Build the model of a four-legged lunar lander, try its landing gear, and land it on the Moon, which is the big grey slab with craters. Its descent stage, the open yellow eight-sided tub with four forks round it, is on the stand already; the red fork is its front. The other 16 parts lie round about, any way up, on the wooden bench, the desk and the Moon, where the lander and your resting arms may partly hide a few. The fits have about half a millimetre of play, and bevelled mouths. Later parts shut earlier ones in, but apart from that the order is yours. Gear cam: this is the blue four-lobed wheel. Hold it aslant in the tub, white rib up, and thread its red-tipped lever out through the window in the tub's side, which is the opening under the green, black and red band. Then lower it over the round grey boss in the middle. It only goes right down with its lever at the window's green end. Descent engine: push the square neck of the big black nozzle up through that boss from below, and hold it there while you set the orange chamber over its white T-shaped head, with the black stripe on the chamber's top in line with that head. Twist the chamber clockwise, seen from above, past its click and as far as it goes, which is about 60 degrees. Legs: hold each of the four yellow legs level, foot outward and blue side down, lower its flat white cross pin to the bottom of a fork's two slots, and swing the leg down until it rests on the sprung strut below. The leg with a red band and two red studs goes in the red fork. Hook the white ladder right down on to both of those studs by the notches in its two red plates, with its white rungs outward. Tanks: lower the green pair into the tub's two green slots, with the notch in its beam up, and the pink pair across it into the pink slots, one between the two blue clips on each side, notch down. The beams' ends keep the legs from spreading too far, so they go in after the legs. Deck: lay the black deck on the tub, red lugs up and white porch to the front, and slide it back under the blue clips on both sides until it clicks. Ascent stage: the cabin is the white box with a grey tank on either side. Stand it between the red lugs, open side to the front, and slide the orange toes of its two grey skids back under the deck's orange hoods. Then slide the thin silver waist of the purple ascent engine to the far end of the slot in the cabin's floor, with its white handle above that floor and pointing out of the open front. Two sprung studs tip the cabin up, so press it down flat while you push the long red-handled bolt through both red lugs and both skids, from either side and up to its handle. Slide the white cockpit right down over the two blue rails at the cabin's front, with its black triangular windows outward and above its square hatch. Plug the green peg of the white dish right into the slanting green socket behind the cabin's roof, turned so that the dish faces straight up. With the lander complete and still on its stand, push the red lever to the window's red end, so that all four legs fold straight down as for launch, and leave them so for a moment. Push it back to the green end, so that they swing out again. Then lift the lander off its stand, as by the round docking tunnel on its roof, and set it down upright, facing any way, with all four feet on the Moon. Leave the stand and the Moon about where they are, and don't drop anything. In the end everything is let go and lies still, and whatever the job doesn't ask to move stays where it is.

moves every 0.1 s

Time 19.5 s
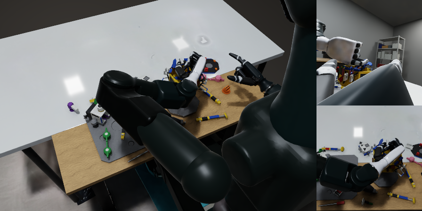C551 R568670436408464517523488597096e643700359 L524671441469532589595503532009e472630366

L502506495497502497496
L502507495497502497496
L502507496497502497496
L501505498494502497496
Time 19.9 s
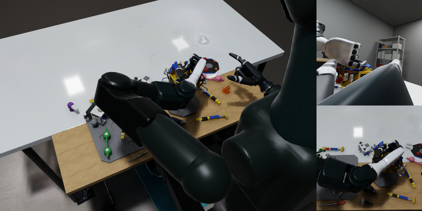C551 R568670436408464517523488597096e643700359 L526674439473538589596501529009e471630365

L501505498492503497496
L501502499492504497496
L502501500491504496496
L501500500495503498496
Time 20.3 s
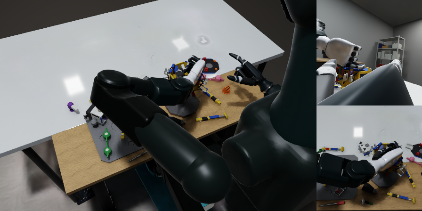C551 R568670436408464517523488597096e643700359 L526676439479549584597499525009e469627364

L500499502496503498496e496497497
L500504501493503498496
L498505503491503497496
L498505503491503497496
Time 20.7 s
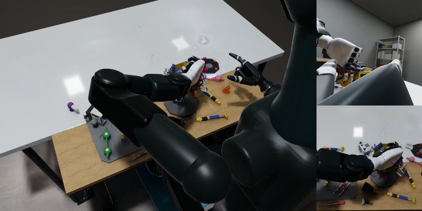C551 R568670436408464517523488597096e643700359 L527679438485559579598498520009e468625364

L497502504493503497496
L498502504493503497496
L498504503491503498496
L500503503491504500496
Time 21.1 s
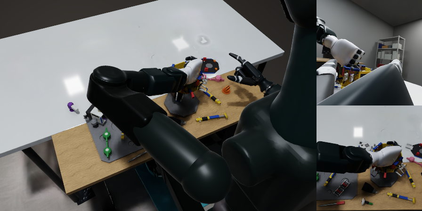C551 R568670436408464517523488597096e643700359 L527682439490569572599498516009e468623364

L501499503495503500496
L500499503495502500496
L501504501492503500496
L500502502493502500496
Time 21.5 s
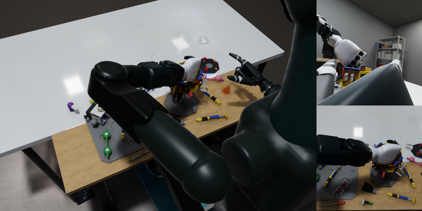C551 R568670436408464517523488597096e643700359 L526683440492575566599499513009e469620365

L501501503493503500496
L502503502491504499496e511482509
L501501503494502499496e510484507
L499498503
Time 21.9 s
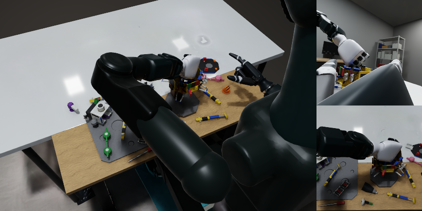C551 R568670436408464517523488597096e643700359 L526684441495580559600499510009e472615367

hold
hold
hold
hold
hold
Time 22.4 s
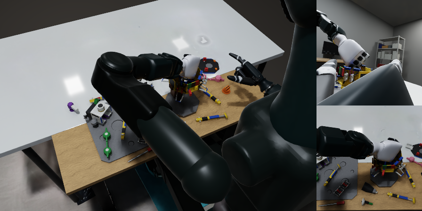C551 R568670436408464517523488597096e643700359 L526684441495581559600499510009e472615367

hold
hold
L502498500
L503496500499501500496
L502497501
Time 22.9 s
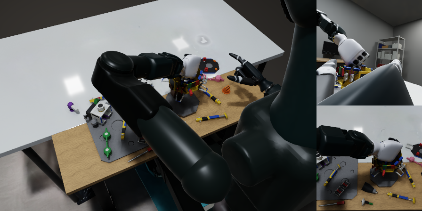C551 R568670436408464517523488597096e643700359 L527683440495581558600499509009e473614368

L501498501e504493502
Le503494502
hold
hold
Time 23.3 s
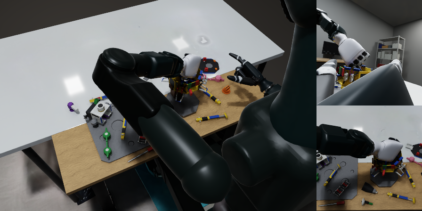C551 R568670436408464517523488597096e643700359 L527683440495581558600500509009e473613368

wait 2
L499502500
L499505499
L499507499
L499508499
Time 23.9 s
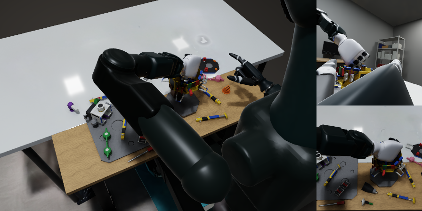C551 R568670436408464517523488597096e643700359 L527684440496581558600499509009e473613368

L499508499e505498503
L500507500e505497504
L499507499
L500507499
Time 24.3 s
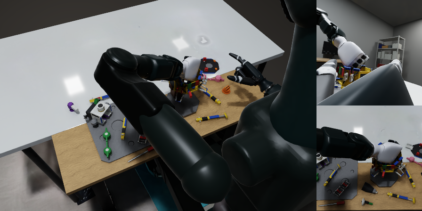C551 R568670436408464517523488597096e643700359 L527686440495581558600499509009e474613369

L500505499
L500503499
L500503498
L499503498
L499503499
L498503500
L500500500
L500500500
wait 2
L500498500500500500520
L500497501500500500520
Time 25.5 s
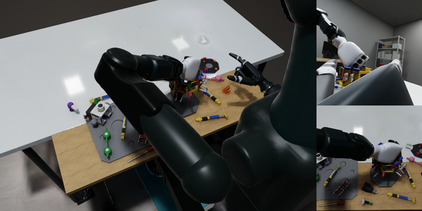C551 R568670436408464517523488597096e643700359 L527687441495581559600499509013e475613369

L500497501500500500511
L500498501500500500505
L501495499
L502490498
L501483497
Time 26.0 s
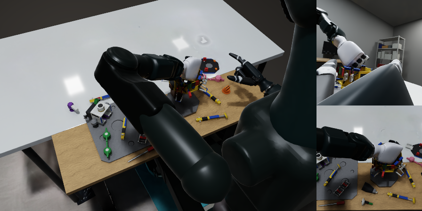C551 R568670436408464517523488597096e643700359 L528686440496582558600499508017e475612369

L501477497
L501470496
L502466495
L501475497
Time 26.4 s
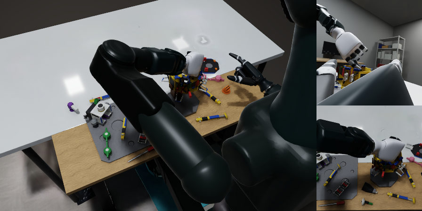C551 R568670436408464517523488597096e643700359 L529677437496582558600499508017e474606367

L500486501e502486499
L499495502e503492500
L499497501
L500496501
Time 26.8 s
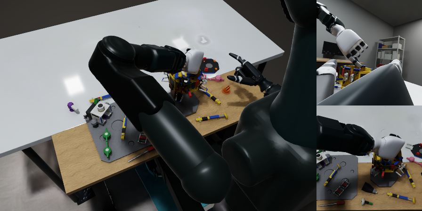C551 R568670436408464517523488597096e643700359 L528675437495581558600500509017e474603367

L501497501
L501498500
L501498501
hold
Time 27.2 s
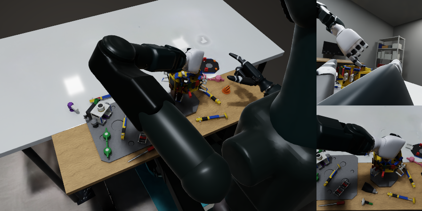C551 R568670436408464517523488597096e643700359 L528674437495581558600499509017e474602367

hold
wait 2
L498493495503507504539
L496486491505513507539
L492484486505515509522
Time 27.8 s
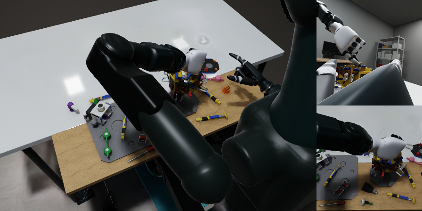C551 R568670436408464517523488597096e643700359 L529671435499578562600504497051e473599365

L489485485504515510506
L488487481503515511500
L486488480503514512500e498473487
L486489478502515511500e499472486
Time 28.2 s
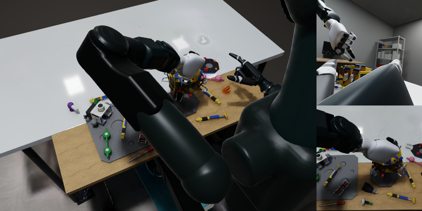C551 R568670436408464517523488597096e643700359 L525667427502576565595519476053e471591360

L486488478502515511500
L484491477501514512500
L483494475499514512500
L484498474498514512500
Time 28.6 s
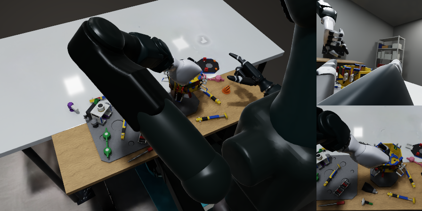C551 R568670436408464517523488597096e643700359 L520665417504576565584532456053e470583355

L485500475498513512500
L485505476497513513500
L485509476496513514500e510483498
L485512479496513514500e513485501
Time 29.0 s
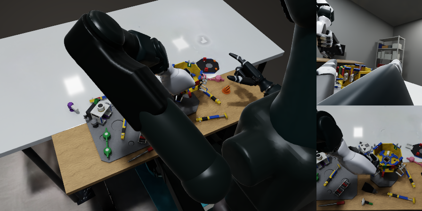C551 R568670436408464517523488597096e643700359 L514668408502579561568543441053e471578352

L486512480496513514500
L489514483496513514500
L489517484495513514500
L490521486494513514500
